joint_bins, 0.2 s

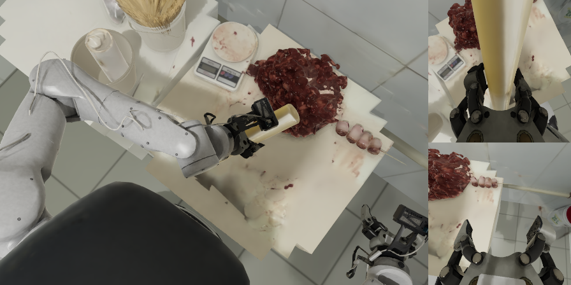R joints -88 -65 110 -121 -56 -11 65, 459 -368 203, 80 10 -59, 16 -99 4, 121. L joints 24 -55 -13 -120 38 50 -60, 427 20 203, 61 -29 -74, -48 -88 -5, 57. Camera 208 -15 996, 17 13 -98, 61 -79 0

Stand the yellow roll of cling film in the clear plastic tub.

128 128 128 128 128 128 128 255 145 166 109 107 118 106 162 36
